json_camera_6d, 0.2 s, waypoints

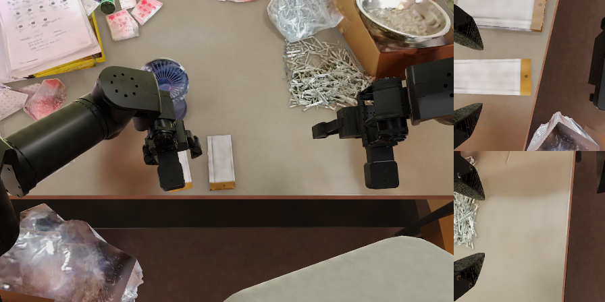R 253 -39 797, -2 12 99, -100 7 -3, 77. L -129 23 873, -1 37 93, -98 18 -9, 78. Camera 815, 0 -45 -89
{"right": {"position": [0.253, -0.039, 0.797], "rotation": [0.072, 0.991, -0.117, -0.997, 0.068, -0.031], "gripper": 0.077}, "left": {"position": [-0.129, 0.023, 0.873], "rotation": [0.202, 0.910, -0.363, -0.979, 0.182, -0.089], "gripper": 0.078}}

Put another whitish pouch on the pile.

{"right": {"position": [0.253, -0.039, 0.797], "rotation": [0.070, 0.991, -0.117, -0.997, 0.067, -0.031], "gripper": 0.077}, "left": {"position": [-0.129, 0.029, 0.883], "rotation": [0.201, 0.909, -0.364, -0.979, 0.180, -0.091], "gripper": 0.078}}
